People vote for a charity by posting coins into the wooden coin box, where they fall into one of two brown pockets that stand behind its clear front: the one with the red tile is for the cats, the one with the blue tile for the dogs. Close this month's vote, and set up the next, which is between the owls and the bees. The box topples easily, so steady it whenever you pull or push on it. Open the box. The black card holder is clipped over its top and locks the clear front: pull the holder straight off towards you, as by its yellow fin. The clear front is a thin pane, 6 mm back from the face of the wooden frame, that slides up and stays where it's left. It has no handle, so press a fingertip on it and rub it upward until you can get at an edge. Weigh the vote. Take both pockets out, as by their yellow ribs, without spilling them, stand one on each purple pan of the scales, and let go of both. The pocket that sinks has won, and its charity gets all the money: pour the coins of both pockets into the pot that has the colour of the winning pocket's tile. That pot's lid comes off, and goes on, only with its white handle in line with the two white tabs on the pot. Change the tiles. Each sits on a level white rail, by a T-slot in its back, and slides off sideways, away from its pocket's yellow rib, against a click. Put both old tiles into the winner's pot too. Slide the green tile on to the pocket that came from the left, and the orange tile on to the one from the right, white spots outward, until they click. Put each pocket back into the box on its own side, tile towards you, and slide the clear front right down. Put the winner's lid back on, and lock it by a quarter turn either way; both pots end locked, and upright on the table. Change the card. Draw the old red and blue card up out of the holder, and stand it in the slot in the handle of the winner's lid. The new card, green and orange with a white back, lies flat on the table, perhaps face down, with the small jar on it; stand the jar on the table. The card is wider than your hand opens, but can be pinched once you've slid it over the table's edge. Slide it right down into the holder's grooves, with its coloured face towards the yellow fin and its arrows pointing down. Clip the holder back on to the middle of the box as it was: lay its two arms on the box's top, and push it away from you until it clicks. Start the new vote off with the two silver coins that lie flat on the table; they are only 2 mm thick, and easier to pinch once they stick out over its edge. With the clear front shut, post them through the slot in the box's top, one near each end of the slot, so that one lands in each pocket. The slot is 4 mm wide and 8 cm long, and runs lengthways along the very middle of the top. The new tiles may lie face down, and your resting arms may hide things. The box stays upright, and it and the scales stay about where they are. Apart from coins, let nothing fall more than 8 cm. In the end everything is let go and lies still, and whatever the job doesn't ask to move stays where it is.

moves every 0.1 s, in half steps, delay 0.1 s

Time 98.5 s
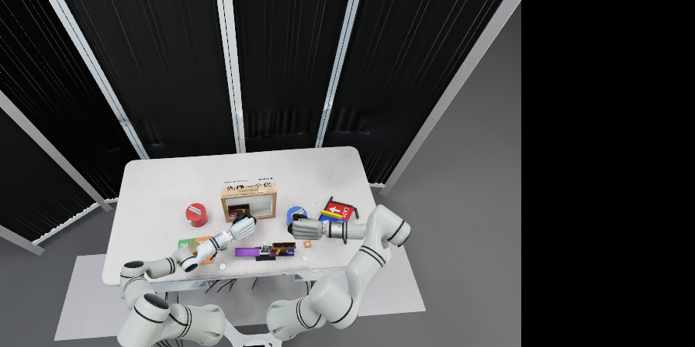C557 R529767370484583554404499472021e583688331 L475792390491570571599501513019e395735311

L501502516
L501502512
L501502512
L503502512
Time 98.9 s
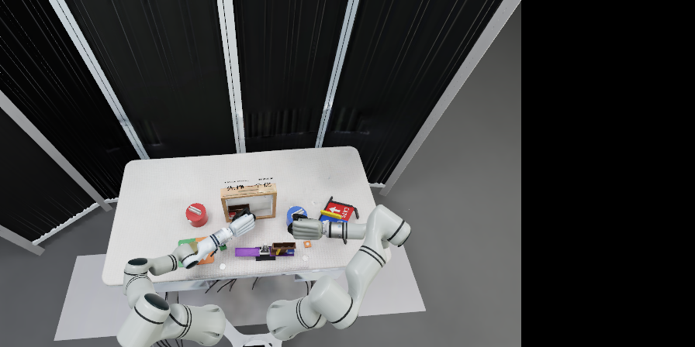C557 R529767370484583554404499472021e583688331 L474793393490570571599501513019e397735313

L503502508
L504500502
hold
L504500502500500500482
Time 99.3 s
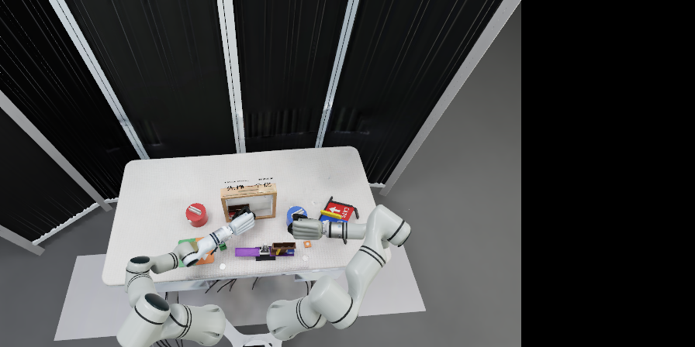C557 R529767370484583554404499472021e583688331 L474793394490569571599501513019e398735314

L504500504500500500482
hold
hold
hold
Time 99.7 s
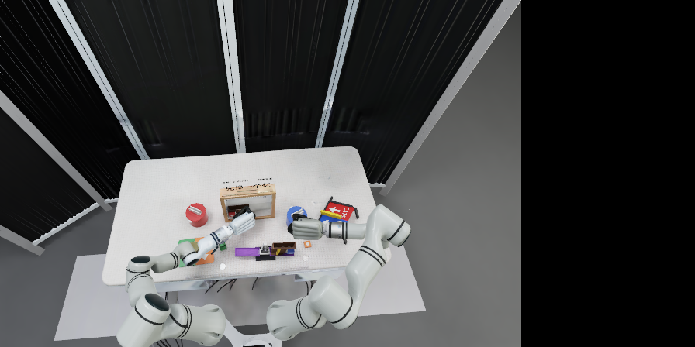C557 R529767370484583554404499472021e583688331 L474793395490569571599501513007e398735314

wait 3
L501498490
L499496482
L500496470
L501496466
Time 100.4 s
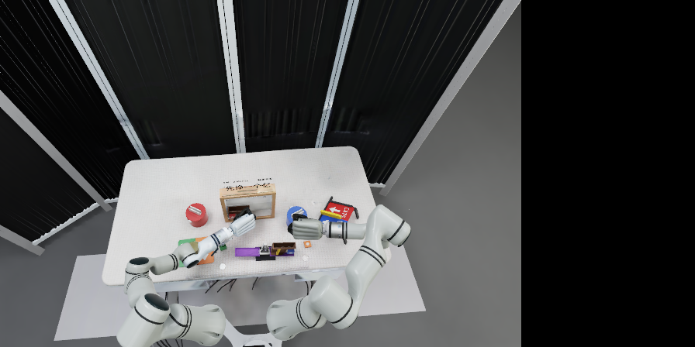C557 R529767370484583554404499472021e583688331 L475792392490569572599501513007e397735312

L502498476
L499498482
L500496480
L500496480
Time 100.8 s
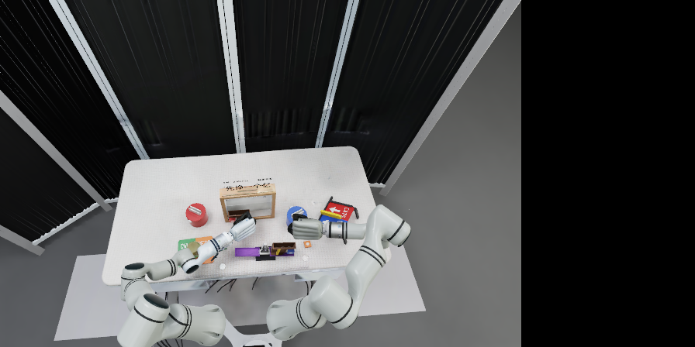C557 R529767370484583554404499472021e583688331 L476792387490569571599501513007e394737308

L499496484
L499496486
L501498486
L501496486
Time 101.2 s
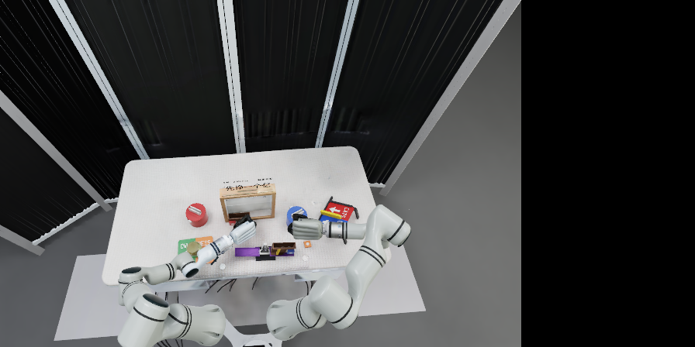C557 R529767370484583554404499472021e583688331 L476792384490569571599501513007e393738306

L501496486
L501498492
hold
hold
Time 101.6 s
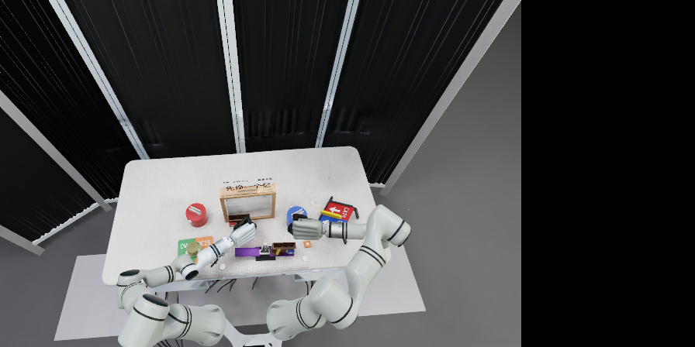C557 R529767370484583554404499472021e583688331 L476791382490569571599501513007e392738304

hold
L504492494e496496500
L516476481504506498498e492490503
L527458464506512494498e485480509
L532444448508514495498e479470514
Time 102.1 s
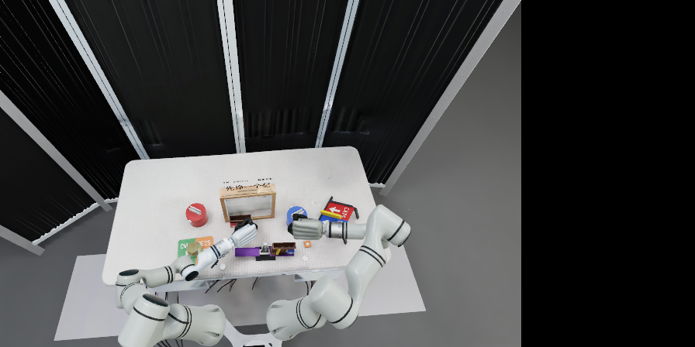C557 R529767370484583554404499472021e583688331 L479787378494567574600499509007e390736305

L529438436508512495498e477464518
L516444427504510496498e474458520
L500456426498506500498e474452520
L484468428494502506498e474450520
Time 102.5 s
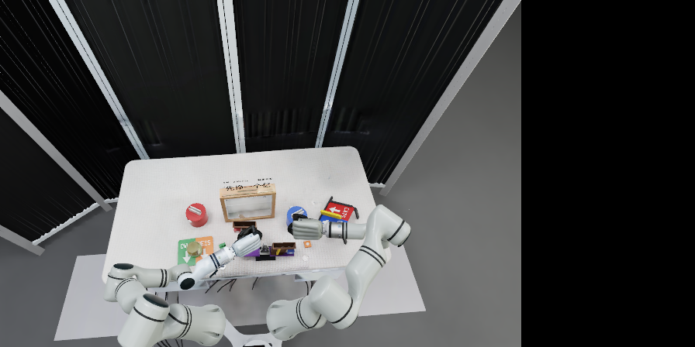C557 R529767370484583554404499472021e583688331 L483775364500563577600498502007e386728308

L471482434491500509498e477450518
L462494443489498513498e481454515
L459502455489496517498e485460511
L465506465491496515498e489470509
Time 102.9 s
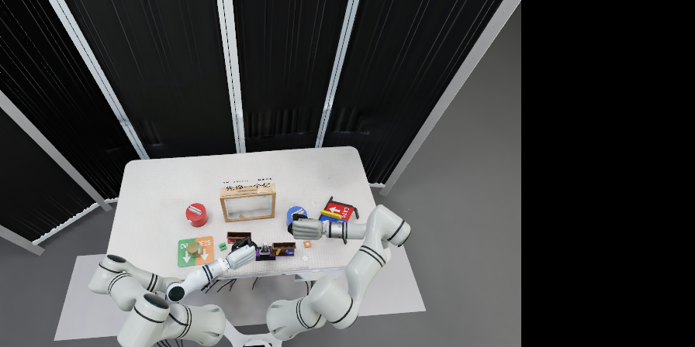C557 R529767370484583554404499472021e583688331 L476772352493568573600507503007e382720311

L476506478493498510498e496482506
L491502491e498492502
hold
hold
